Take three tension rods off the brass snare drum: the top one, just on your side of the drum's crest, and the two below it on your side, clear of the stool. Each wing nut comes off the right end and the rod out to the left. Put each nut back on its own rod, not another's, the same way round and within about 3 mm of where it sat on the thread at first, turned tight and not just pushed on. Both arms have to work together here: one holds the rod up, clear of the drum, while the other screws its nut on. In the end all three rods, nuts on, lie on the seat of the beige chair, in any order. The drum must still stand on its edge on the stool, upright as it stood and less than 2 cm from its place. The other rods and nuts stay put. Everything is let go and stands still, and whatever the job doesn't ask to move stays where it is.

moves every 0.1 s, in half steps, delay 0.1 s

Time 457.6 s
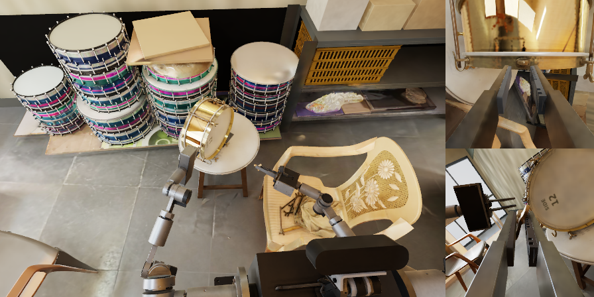C555 R542745399413497550541553575008e639752296 L475751426530541586522409536020e440745293

L511508525
L509510523
L510512522
L509508521
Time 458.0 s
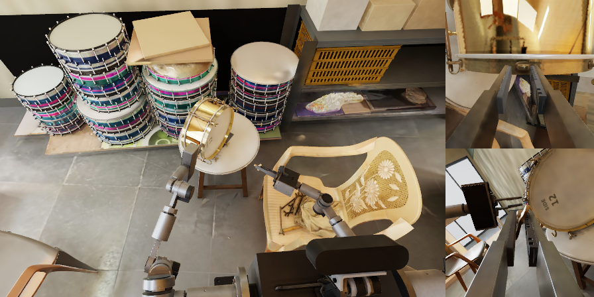C555 R542745399413497550541553575008e639752296 L478754431530541586521409536020e443743297

L505502512
hold
L500500500500500500480
L500500500500500500480
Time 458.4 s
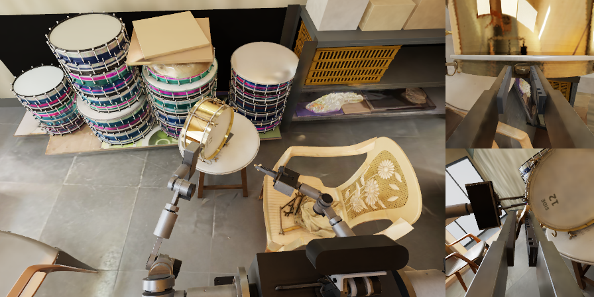C555 R542745399413497550541553575008e639752296 L478754433530541586521409535016e444743298

L500500500500500500488
L500500500500500500487
L500500500500500500487
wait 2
L510500495500494500490
L522500490500488500490
L519502493500490500490
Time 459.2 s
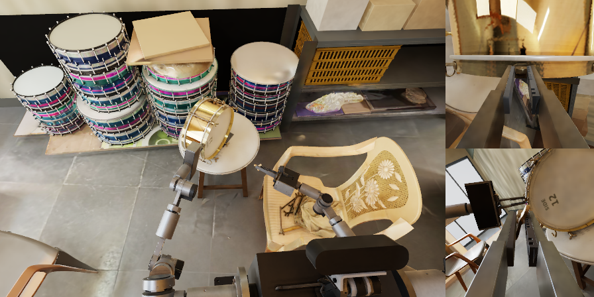C555 R542745399413497550541553575008e639752296 L479754433527541587521409536013e447744298

L519502493500490500490
L523500491501488498490
L519500493500492497490
L518500494498492499490
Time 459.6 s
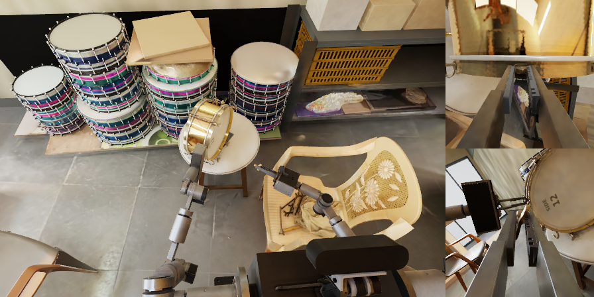C555 R542745399413497550541553575008e639752296 L483754431520540589518409537013e459748295

L521500494500490500490
L521502494500490500490
L511502496
L504500498
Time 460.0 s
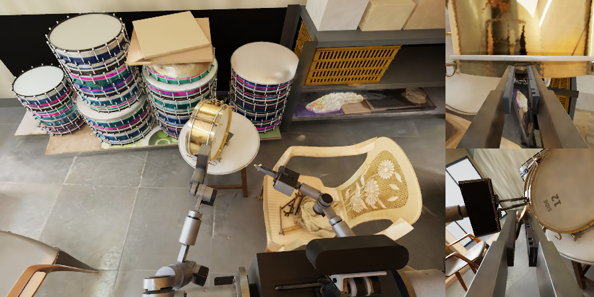C555 R542745399413497550541553575008e639752296 L487754430514540590515409538013e468749294

hold
hold
L500500500500500500514
L500500500500500500509
L500500500500500500505
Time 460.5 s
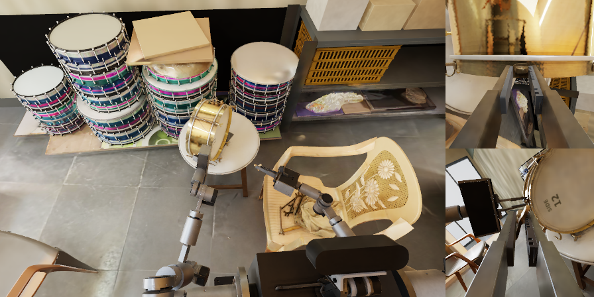C555 R542745399413497550541553575008e639752296 L487754430514540590515409538023e468749294

hold
hold
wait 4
L496476468
L490454434
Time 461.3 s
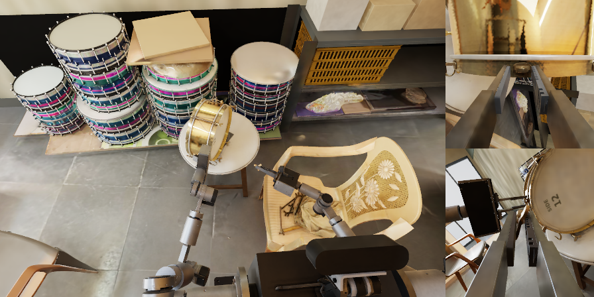C555 R542745399413497550541553575008e639752296 L487753428514540590515409538022e468749293

L495472456
L499498489
hold
hold
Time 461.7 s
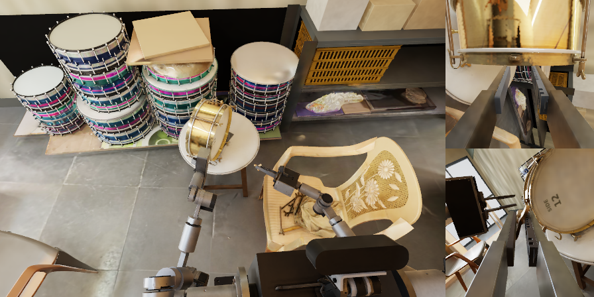C555 R542745399413497550541553575008e639752296 L486748422515540590514409538022e468751288

hold
L498514496501502498500e499504489
L496548481e506516455
L488590461505502497500e519524419
L477616441505500497500e526524391
L465620426504494498500e528518387
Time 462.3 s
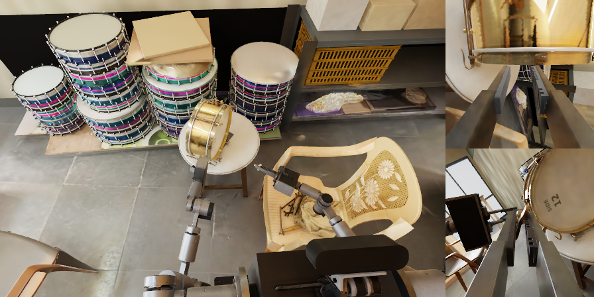C555 R542745399413497550541553575008e639752296 L484760416516537591515407535022e470754278

L464600428506492500500e522508400
L473566448503494500500e513502435
L490526478e506500474
L498504496
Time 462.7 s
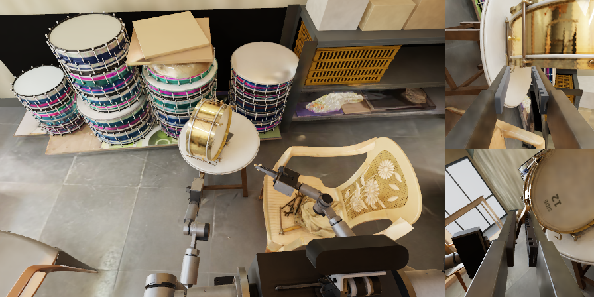C555 R542745399413497550541553575008e639752296 L478778404512535593513407533022e474756261

hold
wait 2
L501504511
L505508522
L506508526
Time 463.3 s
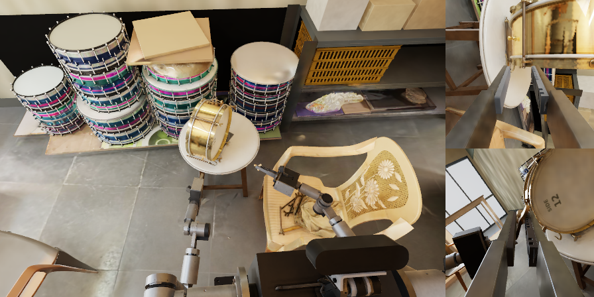C555 R542745399413497550541553575008e639752296 L478779406512535593513407533022e474756262

L504506527
L504508527
L502506525
L504506527
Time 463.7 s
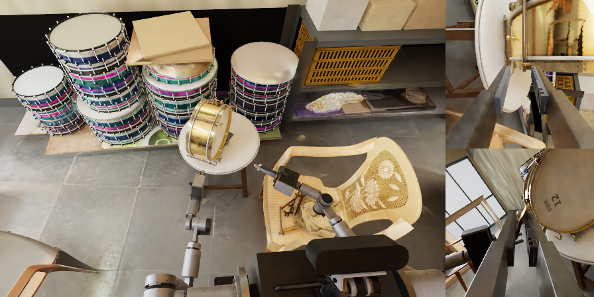C555 R542745399413497550541553575008e639752296 L479781411512535593513407533022e475755267

L504508527
L505506525
L503506524
L503506524
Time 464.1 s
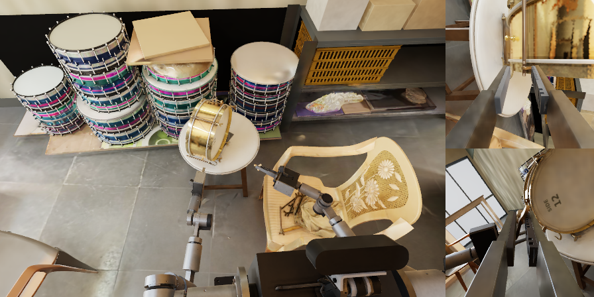C555 R542745399413497550541553575008e639752296 L480782416512535593513407533022e475755272

L503506521
L503504518
L503504515
L501502514
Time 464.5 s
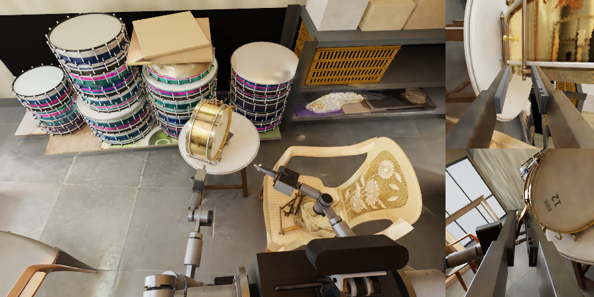C555 R542745399413497550541553575008e639752296 L481784421513535593513406533022e476754277

L501502514
L501504514
L502502513
L502502510
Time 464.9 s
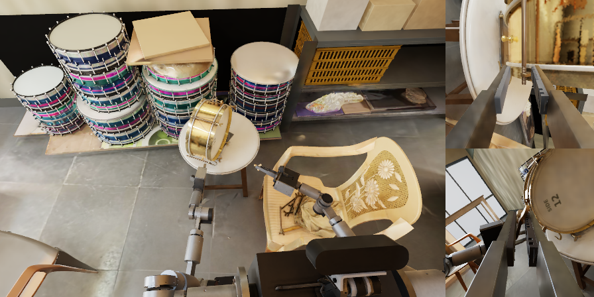C555 R542745399413497550541553575008e639752296 L481785423512535593513407533022e476753279

L501502508502500501500
L501502508
L501502508
L502502507
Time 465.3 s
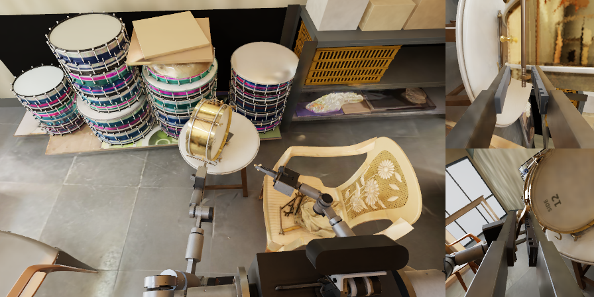C555 R542745399413497550541553575008e639752296 L481785425512534593513406532022e476752281

L502502507
L500500506
L500500506
L502502504
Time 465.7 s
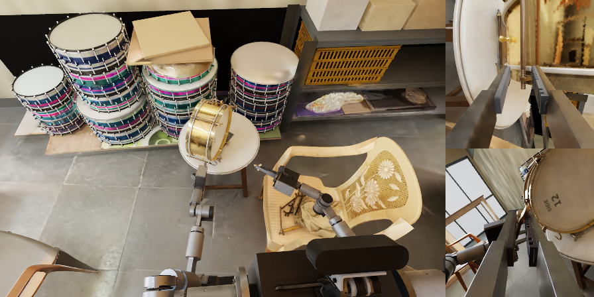C555 R542745399413497550541553575008e639752296 L481785426512534593513406532022e477752282

L499502504
L500500506
L502500504
L502502504
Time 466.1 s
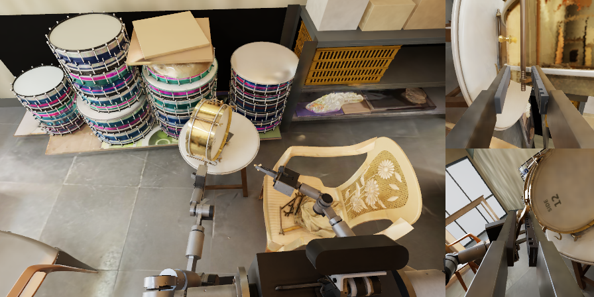C555 R542745399413497550541553575008e639752296 L482786427512534593513406532022e477752283

L500502506
L500500506
L499500504
L500500503
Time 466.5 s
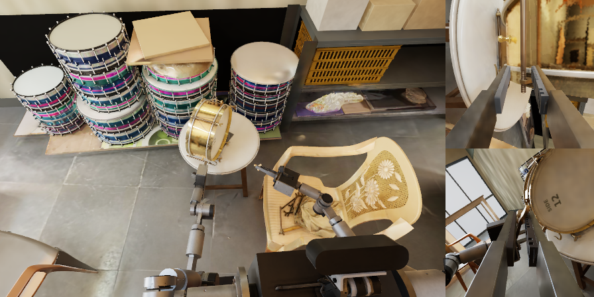C555 R542745399413497550541553575008e639752296 L482786428512534593513406532022e477751284

hold
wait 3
L500502506
L499502507
L499502507
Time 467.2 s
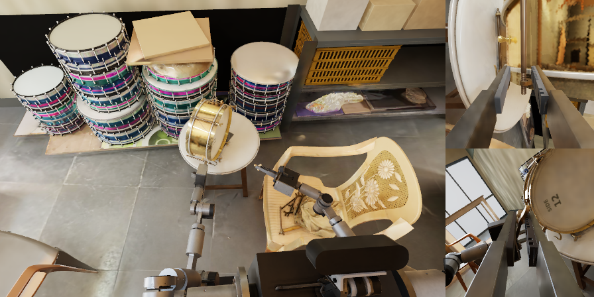C555 R542745399413497550541553575008e639752296 L482786429512534593513406532022e477751285

L500502506
L500502506
L500502506
L500502506
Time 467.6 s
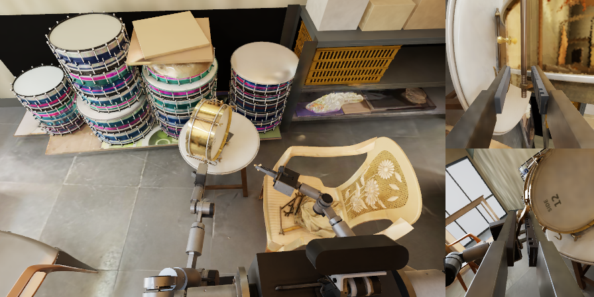C555 R542745399413497550541553575008e639752296 L482787430512534593513406532022e477750286

L500500506
L500502506
L499502504
L499500504
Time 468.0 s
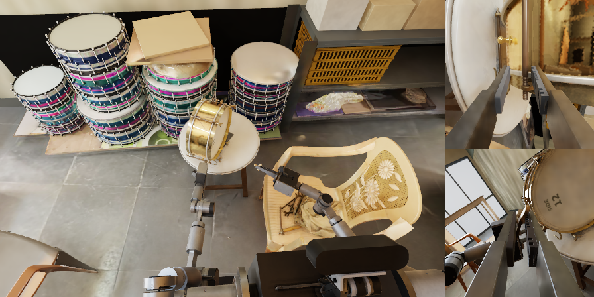C555 R542745399413497550541553575008e639752296 L482787431512534593513406533022e477750288

L499500504
L500502506
L502502504
hold
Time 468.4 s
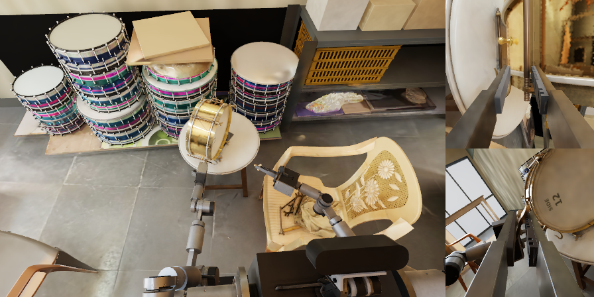C555 R542745399413497550541553575008e639752296 L482788432512534593513406533022e477750289

hold
L500496500498500499483
L499494502498500499483
L499498502500500500492
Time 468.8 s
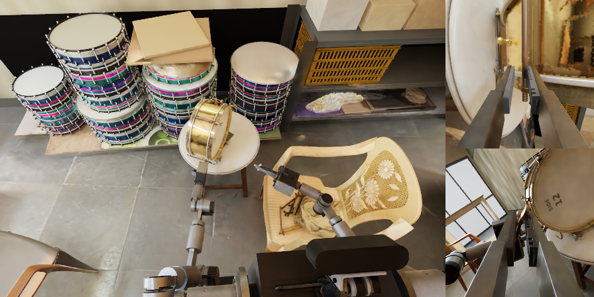C555 R542745399413497550541553575008e639752296 L482787432512534593513406533006e477750289

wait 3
L500500500500500500505
hold
L489500504500500500508
L478500508
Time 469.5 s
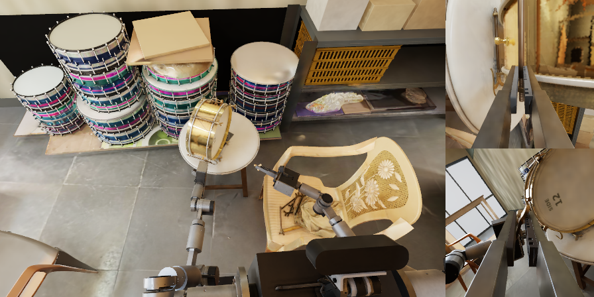C555 R542745399413497550541553575008e639752296 L482787433512534593513406532005e476749289

L473500511
L477498509
L475498508500502500500
L474500506502508501500
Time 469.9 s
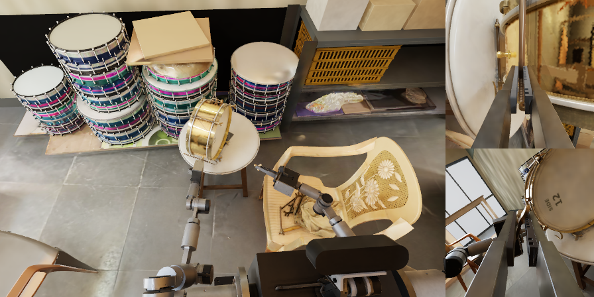C555 R542745399413497550541553575008e639752296 L476787434513534593513406533006e468749291

L471502507503510503500
L469502505503510505500
L471502507502508504500
L481500504
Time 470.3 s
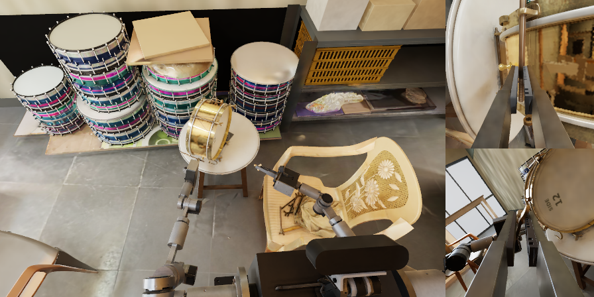C555 R542745399413497550541553575008e639752296 L471787436518533593518406530006e457748293

L482498509
L478498510
L474498512
L473498514
